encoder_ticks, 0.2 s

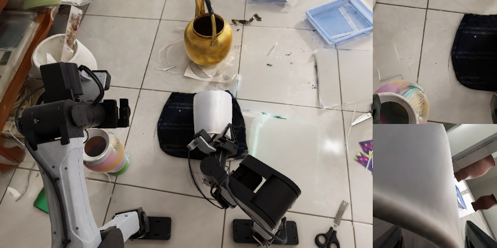R joints 48 104 15 79 61 -52, 312 -77 102, 97 -23 -8, -5 -50 87, 55. L joints 12 76 99 -83 7 10, 276 240 314, 51 -1 -86, 0 -100 1, 98. Camera 0 -11 861, 40 8 -91, 3 -100 -7
2591,3232,2219,2948,2740,1459,55,2184,2915,3178,1100,2124,2165,98

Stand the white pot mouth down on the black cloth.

2593,3227,2219,2954,2751,1459,56,2184,2915,3178,1100,2124,2165,98
